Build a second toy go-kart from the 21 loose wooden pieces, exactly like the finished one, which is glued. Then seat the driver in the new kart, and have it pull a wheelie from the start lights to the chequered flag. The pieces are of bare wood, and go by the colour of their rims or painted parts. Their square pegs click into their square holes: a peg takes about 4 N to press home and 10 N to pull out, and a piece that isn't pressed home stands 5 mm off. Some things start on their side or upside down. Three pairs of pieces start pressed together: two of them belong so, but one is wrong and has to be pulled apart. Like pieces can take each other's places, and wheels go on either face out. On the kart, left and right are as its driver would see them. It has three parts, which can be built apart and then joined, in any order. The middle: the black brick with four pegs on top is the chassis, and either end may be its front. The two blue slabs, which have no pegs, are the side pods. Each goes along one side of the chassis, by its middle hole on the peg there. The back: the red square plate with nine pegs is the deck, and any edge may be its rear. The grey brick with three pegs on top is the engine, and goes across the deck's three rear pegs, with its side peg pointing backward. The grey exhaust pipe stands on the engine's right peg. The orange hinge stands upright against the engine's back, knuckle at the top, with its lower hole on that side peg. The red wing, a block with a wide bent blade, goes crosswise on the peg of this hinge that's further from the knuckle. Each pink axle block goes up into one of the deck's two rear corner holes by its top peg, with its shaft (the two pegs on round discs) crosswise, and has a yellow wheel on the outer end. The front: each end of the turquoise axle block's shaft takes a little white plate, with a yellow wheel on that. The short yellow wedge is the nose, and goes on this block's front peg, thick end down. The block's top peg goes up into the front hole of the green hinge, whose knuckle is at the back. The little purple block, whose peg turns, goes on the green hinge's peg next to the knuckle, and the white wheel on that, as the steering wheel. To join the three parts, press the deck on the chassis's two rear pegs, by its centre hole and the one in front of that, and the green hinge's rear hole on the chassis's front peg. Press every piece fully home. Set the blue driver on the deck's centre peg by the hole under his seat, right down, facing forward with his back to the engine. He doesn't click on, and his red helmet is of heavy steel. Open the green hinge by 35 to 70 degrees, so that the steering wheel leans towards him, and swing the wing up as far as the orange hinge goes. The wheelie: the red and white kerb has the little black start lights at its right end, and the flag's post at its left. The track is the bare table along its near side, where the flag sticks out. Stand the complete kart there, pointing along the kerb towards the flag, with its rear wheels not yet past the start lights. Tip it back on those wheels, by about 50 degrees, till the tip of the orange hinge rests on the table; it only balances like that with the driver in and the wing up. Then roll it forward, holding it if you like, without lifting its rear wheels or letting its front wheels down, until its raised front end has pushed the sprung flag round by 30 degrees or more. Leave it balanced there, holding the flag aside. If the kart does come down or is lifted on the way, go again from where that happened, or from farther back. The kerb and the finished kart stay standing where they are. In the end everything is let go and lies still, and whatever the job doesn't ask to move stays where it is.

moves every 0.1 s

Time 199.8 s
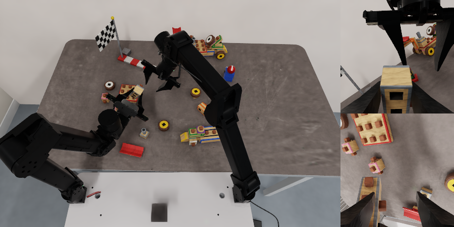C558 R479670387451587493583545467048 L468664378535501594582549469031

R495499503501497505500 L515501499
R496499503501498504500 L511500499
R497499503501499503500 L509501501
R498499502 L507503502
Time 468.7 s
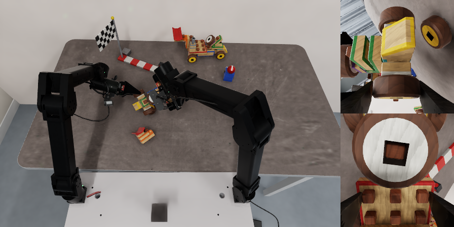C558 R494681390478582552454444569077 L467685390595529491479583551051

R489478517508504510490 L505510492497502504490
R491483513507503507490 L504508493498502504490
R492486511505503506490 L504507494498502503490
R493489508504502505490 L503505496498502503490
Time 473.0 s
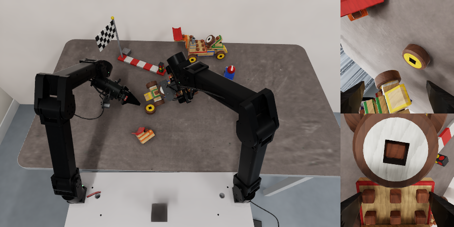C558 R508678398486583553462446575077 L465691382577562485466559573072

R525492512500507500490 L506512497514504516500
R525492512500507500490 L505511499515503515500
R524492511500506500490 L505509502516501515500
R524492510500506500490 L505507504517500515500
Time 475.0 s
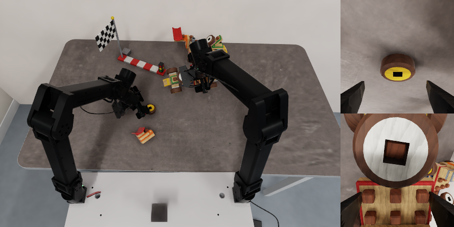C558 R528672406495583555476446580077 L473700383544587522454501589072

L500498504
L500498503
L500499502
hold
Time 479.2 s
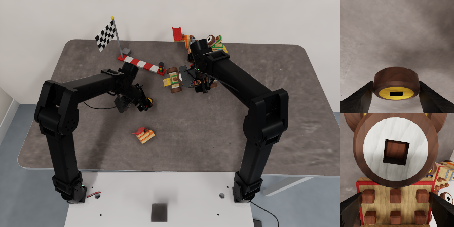C558 R528672407495583555476445580077 L475698387545588517450510586051

L486499498481494494490
L486497497480493493490
R493493501 L485495496479492493490
R486486502500498500490 L486493495479492492490
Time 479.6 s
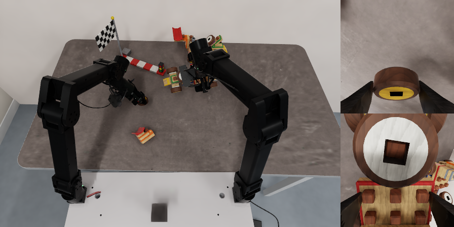C558 R528670407496583556476445580077 L469696388552585502443533576051

R477478501499497501490 L488492495480493492490
R472477499498497502490 L489491495482493492490
R477483496497498502490 L492493495486494494490
R477489489497496502490 L492493495487494494490
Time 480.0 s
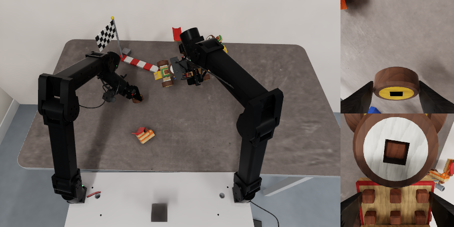C558 R518661407491582556473444578077 L465692388559580492441550563051

R474491482496494502490 L492492497486494493490
R471490481496494502490 L492491497486493493490
R470494477496493503490 L492490497486493493490
R472500473496492503490 L492489497486493492490
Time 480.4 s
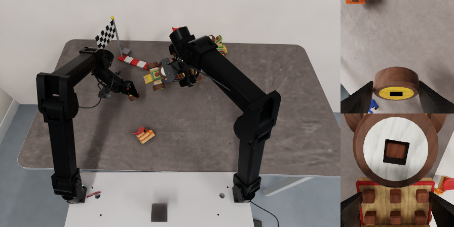C558 R508658400485584553467445577077 L461688389566573486441563550051

R476504470496491503490 L492489497486493492490
R478506469496491503490 L492489498486492492490
R476508469496491504490 L493488498486492492490
R477509471497491504490 L492488499486492492490
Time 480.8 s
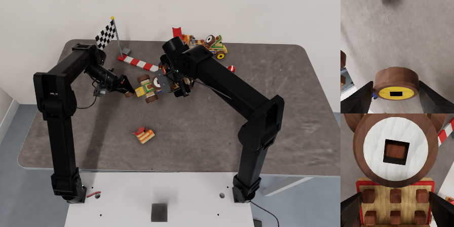C558 R500660388477585547460448575077 L457683390574565484443574536051

R474510473497490504490 L492488499487492492490
R472511474496490504490 L493488499487492492490
R471511476496490504490 L494488499488492493490
R469512477496490504490 L499493496490494494490
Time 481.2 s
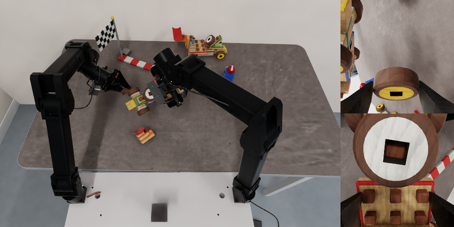C558 R491664379469586540453449572077 L454679391580557484446581522051

R467513479496491504490 L503498493492496496490
R467513481496491504490 L505500492494497496490
R467516481496492503490 L504498496496498497490
R466517482495492503490 L503497498497499498490
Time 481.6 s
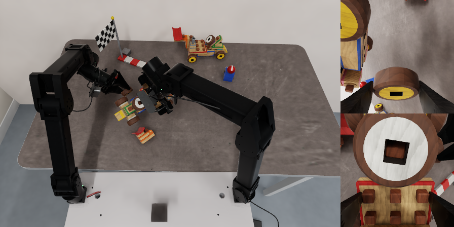C558 R479669373463586534446450568077 L455679389582555484448583517051

R466516483495493503490 L502497499498499498490
R469514484495493503490 L501498498497499498490
R473509487497494503490 L501499498497499498490
R476507489497495503490 L501498498497499498490
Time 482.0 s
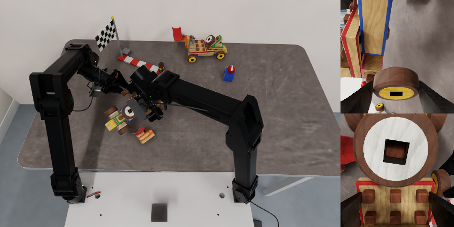C558 R470674368459587529442451565077 L455679389582554483448584517051

R481506490497496502490 L501499498
R485505491497497502490
R487504492497498502490
R488504493497498502490
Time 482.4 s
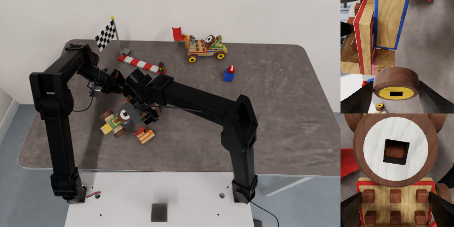C558 R465676366458587527440451564077 L455678389583553483449585515051

R489504493497498502490
R490504492497498502490
R489503492497497502490
R489503492497497502490
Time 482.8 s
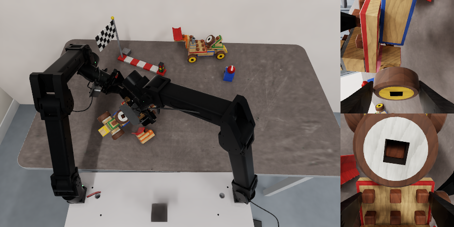C558 R463678364457587525439451563077 L455679389583553483449585515051

R491503493497498502490
R493502494497498502490
R495501496497499502490
R496501496497499501490
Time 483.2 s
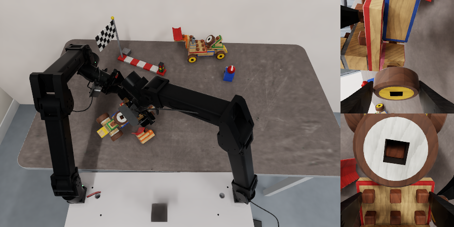C558 R462678364456587525439451563077 L455679389583553483449585515051

R496501496
R496501495
R498502496
R499501497
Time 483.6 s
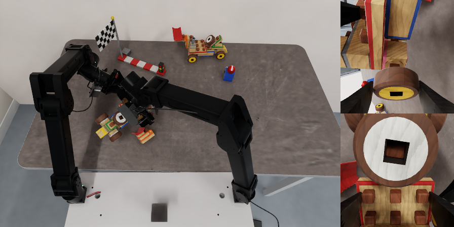C558 R461678363456587523439452563077 L455679389583553483449585515051

hold
hold
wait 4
L501500500502501498490
L502500500504503496490
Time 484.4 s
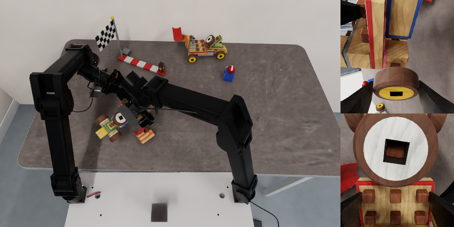C558 R461678363456587522439452563077 L455679389584552483450585515051

L503500501505504495490
L503499500505504494490
L503499499504502496490
L502500499503501498490
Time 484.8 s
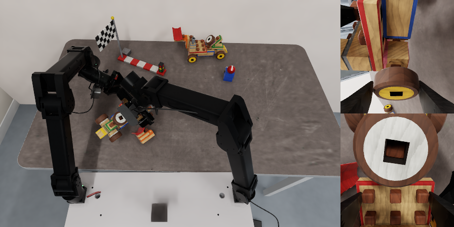C558 R461678363455587522439452563077 L456679388586548482456588519051

hold
L501497501
L501497501
L500497501
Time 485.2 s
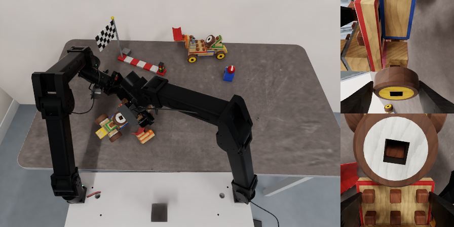C558 R461678363455587522439452563077 L456679388586548482456587520051

hold
hold
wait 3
L501499499
L501499498
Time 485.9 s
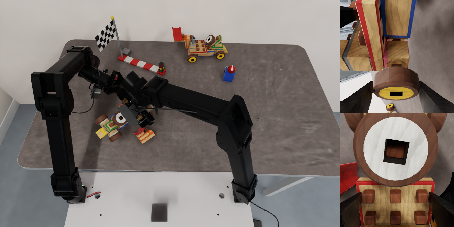C558 R461678363455587522439452563077 L457679389586548482456587522051

hold
L501501499
L502501499
L502501499499501500490
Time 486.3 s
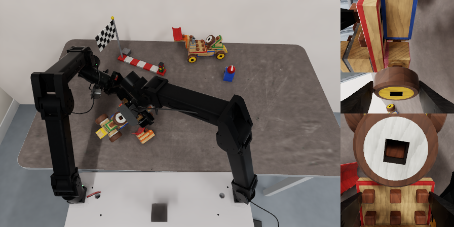C558 R461678363455587522439453563077 L457678388586548482456587522051

L502502499
L501503498
L501505497497500500490
L502505497
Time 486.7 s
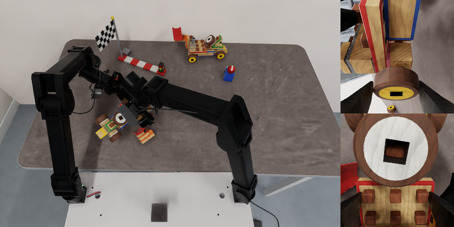C558 R461678363456587522439453563077 L458678388586548481457587522051

L502504498
L500503499
L500502499
L500503499
L500503499
L500502499
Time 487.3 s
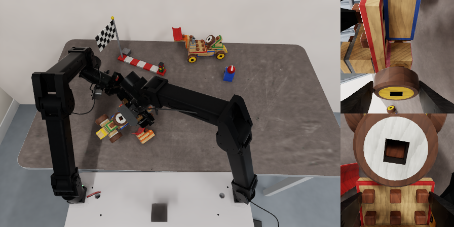C558 R461679362456587521439453564077 L458679387586547481457588522051

hold
hold
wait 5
L498500502
L497498504
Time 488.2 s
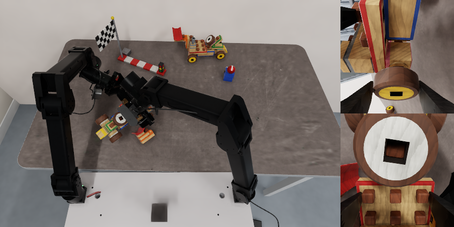C558 R461679362456587522439453564077 L458679388586547481457588520051

L496497504
L495496503
L495496504
R502501499 L497497503
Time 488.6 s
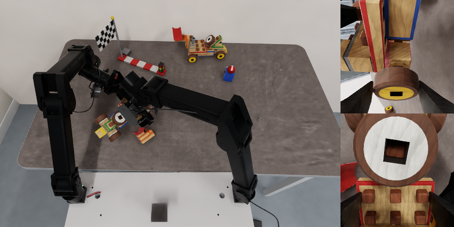C558 R460678363455586523439451563077 L457678389586547480456588519051

R502502498 L497498503
R502502498 L498498502
R502502498 L498498502
R502501498 L498498502
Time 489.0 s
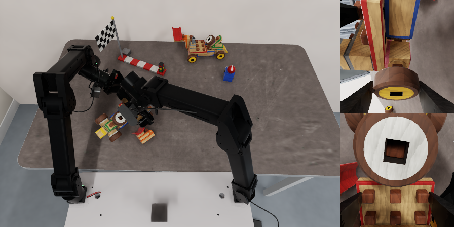C558 R461678363455587522439452563077 L456678389586547480456588519051

L498498502
L499498502
L500498501
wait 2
L501501499500501500490
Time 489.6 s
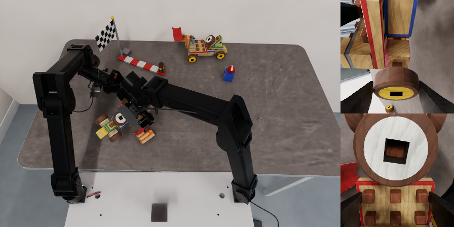C558 R461678363456587522439453563077 L456678389586547480456588520051

L503503497499501500490
L503503497
L503503498498501500490
L502503498
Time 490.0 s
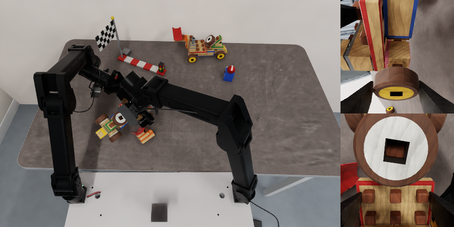C558 R461678363456587522439453563077 L457679388586547479457588520051

L502503497
L502503498
L502502498499501501490
L502502498
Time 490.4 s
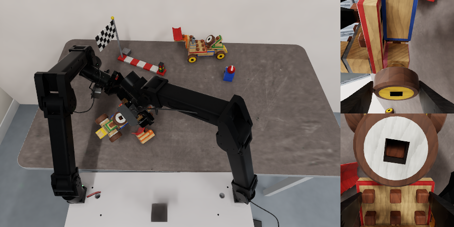C558 R461678363456587522439453563077 L457679388586547478457588520051

L502503497498501500490
L502502498
L501502498
L501501499
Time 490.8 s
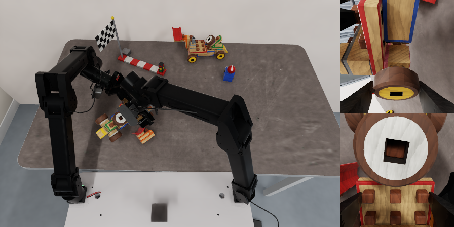C558 R461678363456587522439453563077 L458680387585547477457588520051

L501502499
L501502499
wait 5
R497498503502500501490 L501501498503499499490
R496495505503500502490 L502501497506498499490
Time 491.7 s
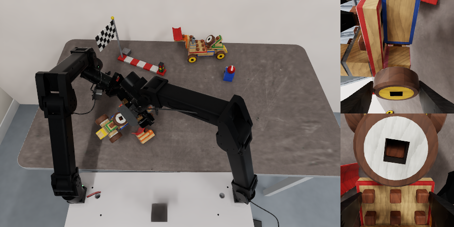C558 R461679362456587521439453564077 L458680386586546478458589520051

R489486512507499506490 L503503495504499501490
R483477518512499509490 L505504493500501502490
R480471522514499511490 L506505490496502502490
R477466525516498513490 L507507488495503503490
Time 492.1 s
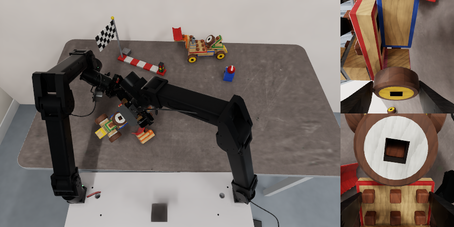C558 R460678363455586522439452563077 L458681386587546481458588522051

R479467523515498512490 L507506488496503503490
R479467523515498512490 L507506488496503503490
R483474519512499510490 L506503491497503503490
R487480514509499507490 L504502494498502502490
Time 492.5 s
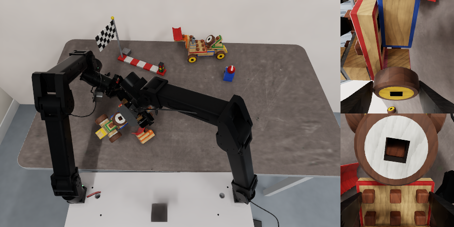C558 R460679363455587522439452563077 L458681386587546482458588522051

R490485511507500505490 L503501495499502502490
R493489508505500504490 L502501496499501502490
R494491507504500503490 L502501497
R496493505503500502490 L501500499500501501490
R497495504502500501490 L500499500
R499497502501500501490 L500499501
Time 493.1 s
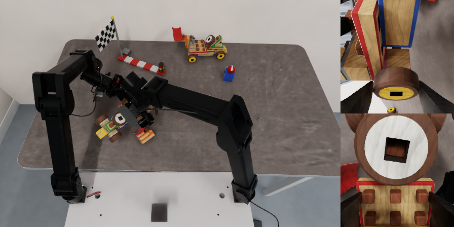C558 R461679363455587522439452563077 L459680386586546481458588522051

R500499500500500500490 L499499501501500500490
R501501499499500499490 L498499502
R503503497498501498490 L498498503502499500490
R503503497 L498497503
R503503498 L498498503
R503503498 L498498503
R503503498 L498498504
R503503498 L498498504
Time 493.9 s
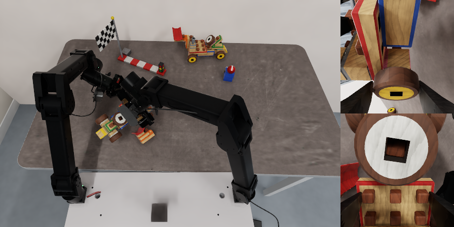C558 R461679363455587522439453563077 L459681386587546481458588522051

R503503498 L498498503
R503503498 L498498503
R503503497 L499499502
R503503497 L499499502
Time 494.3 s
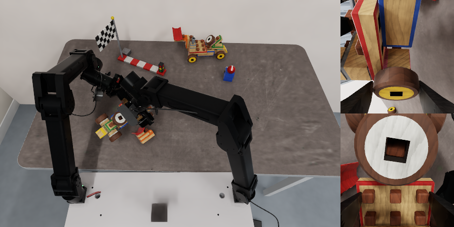C558 R461678363455587522439452563077 L459680386587546481458588522051

R503503497 L499500502
R503503497
R502503498
R502503498
R502502498
R502502498 L499500501501500500514
R502503498 L499500501501500500514
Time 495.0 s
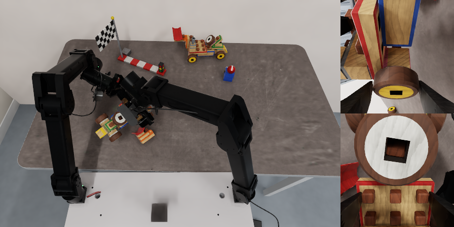C558 R462679362458588521439455565077 L458680387587547483458587524057

R502502498 L499500501501500500512
R492495506504498504490 L504500493497502500500
R489490510505498506490 L506501492497502500500
R492492507504499504490 L503501495
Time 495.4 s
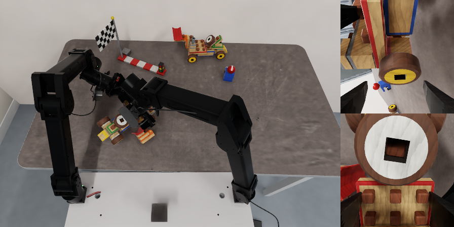C558 R462680361458589520438456565077 L458680387587547483458587524064

R497496503 L501501498
R504496504500503501490 L497498500
R510496505498507502490 L493496501500498500500
R520496504495512502490 L489495502501496500500
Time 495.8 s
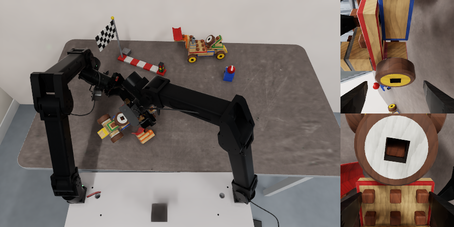C558 R464679362457588521442455568077 L457679387587547484457588523064

R526498504493516502490 L487494503501495500500
R529499502491519503490 L488493502503497501500
R530499500490520504490 L490494499505500501500
R530500499489520504490 L494496497507503501500
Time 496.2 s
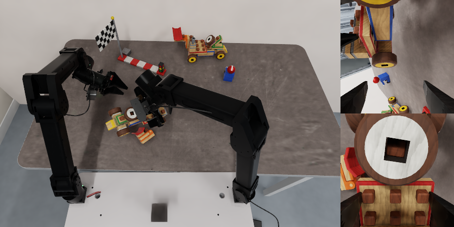C558 R475678363459589522461462584077 L452677387587548488456586526064

R530500498489520504490 L497498496508505501500
R529501496489520503490 L500500495508507502500
R528502495489520503490 L501500494509508502500
R526502495489520504490 L502500494509508501500
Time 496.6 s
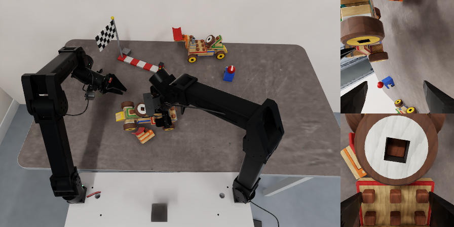C558 R486678362461590521485471595077 L452676386585551487457582538064

R524502496490520504490 L503500494509508501500
R522501497490520504490 L503501494508508501500
R520501498490520504490 L503501493508508501500
R519500498489521504490 L503500493508508501500
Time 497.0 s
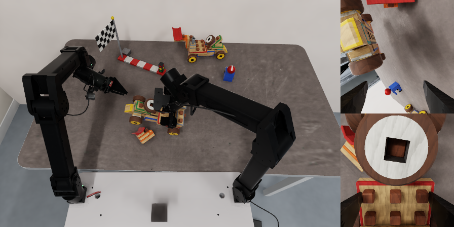C558 R494678362462590521511482598077 L453677384583553483461577551064

R518500498489521504490 L503500494508508501500
R516500498490520504490 L503501494508509501500
R515500499490520504490 L503501494508509501500
R514499500490520504490 L503501494507509501500
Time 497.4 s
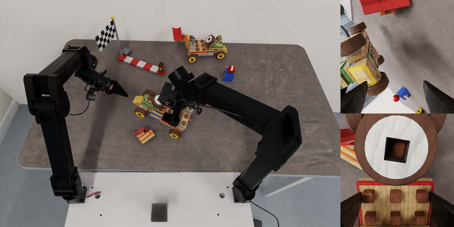C558 R500677362462590520536494593077 L455677381581556480466571562064

R514499500490521505490 L503501494507509501500
R514498500490521505490 L502501494507509501500
R513498501490520505490 L502502493507509501500
R511497502490520505490 L502503494507509501500
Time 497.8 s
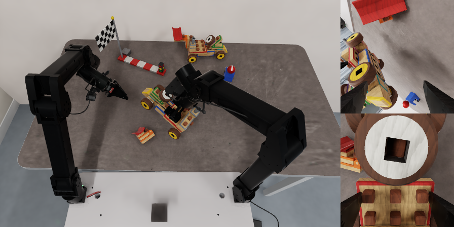C558 R504676363462590520559507580077 L455677379578558476473565571064

R510496502491520505490 L503503494508509500500
R510495503491521505490 L503502494508509500500
R509494505491521505490 L502502494508509500500
R509493506491521505490 L502502494507509500500
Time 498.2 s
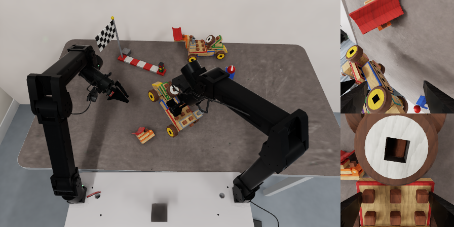C558 R508674365462590521577518561077 L457678377575561473481558579064

R508493505491520506490 L502502493507509500500
R508494505491520506490 L502502493507510500500
R508494506491520506490 L502502494507510500500
R507493507492520506490 L502503494507510500500
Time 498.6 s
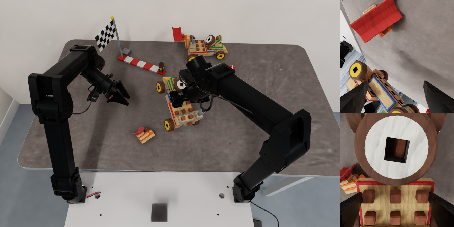C558 R510671367461590521587528540077 L457678375572562470490552585064

R507493507492520505490 L501504494507509500500
R507493507491520505490 L501504494507509500500
R508493507491521506490 L502503494507510500500
R508494508491521506490 L502503495507510500500
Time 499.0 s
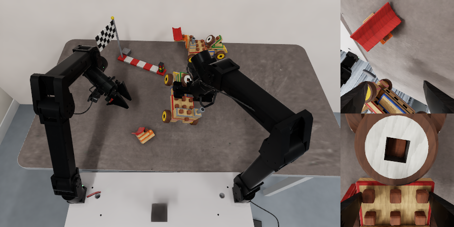C558 R513668371460589523592538510077 L458680373569565467501545589064

R507493508491520506490 L501503494507510500500
R507493508491520506490 L501504494507510499500
R507493507491520506490 L501504494507510499500
R508494507491520506490 L501503494506510499500
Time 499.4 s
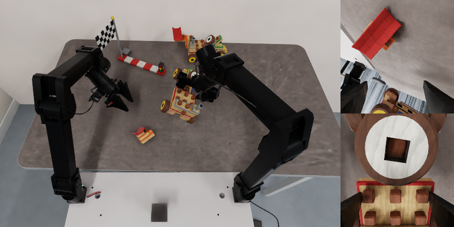C558 R515664375459588525588545483077 L459681371565567464512538592064

R508495507491520506490 L500503494506510499500
R509495507490520506490 L500504494506510499500
R509496506490520506490 L501505494507511499500
R509496505490520506490 L501505494507511499500
